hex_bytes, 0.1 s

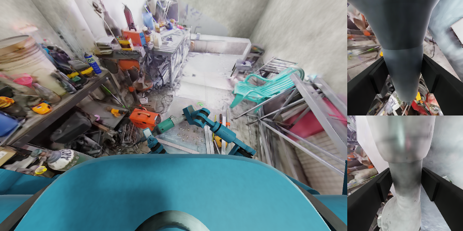R 97 694 491, -29 83 47, 43 55 -72, 44. L -197 725 327, -30 81 50, 43 59 -69, 44. Base. Camera 754, 0 81 59, 100 0 0

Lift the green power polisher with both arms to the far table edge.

8037E57E2800800800FFF8057E97E48057F980CFFF800800800
